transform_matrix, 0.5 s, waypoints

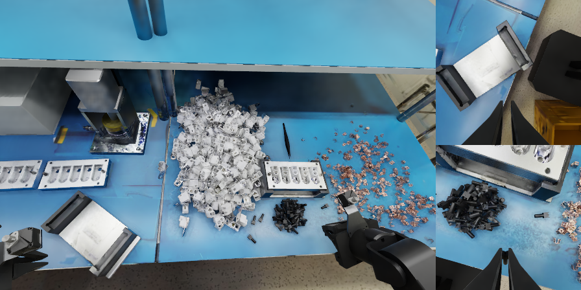R 481 -376 58, 42 9 -90, 26 -97 2, 7. L 452 205 133, 11 -32 -94, -94 -34 0, 9. Camera 432 -68 553, 50 -10 -86, -7 -99 8
right matrix: 0.870 0.257 0.421 0.481 0.240 -0.966 0.095 -0.376 0.431 0.019 -0.902 0.058; gripper: 0.007
left matrix: 0.325 -0.939 0.114 0.452 -0.882 -0.344 -0.323 0.205 0.342 0.005 -0.940 0.133; gripper: 0.009

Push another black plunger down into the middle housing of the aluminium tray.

right matrix: 0.510 0.036 0.859 0.571 0.066 -0.998 0.003 -0.357 0.857 0.055 -0.512 0.115; gripper: 0.002
left matrix: 0.326 -0.938 0.114 0.452 -0.882 -0.346 -0.322 0.205 0.341 0.004 -0.940 0.133
